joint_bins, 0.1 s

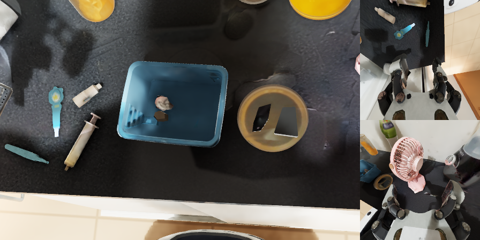R joints -111 -62 147 -118 -17 -43 54, 349 -450 165, 89 36 -28, 37 -93 -4, 120. L joints -50 -25 42 -122 8 -57 -64, 321 267 143, 0 -2 -100, -95 31 0, 60. Camera 150 -209 699, 27 24 -93, 7 -97 -23

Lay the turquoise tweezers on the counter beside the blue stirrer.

done
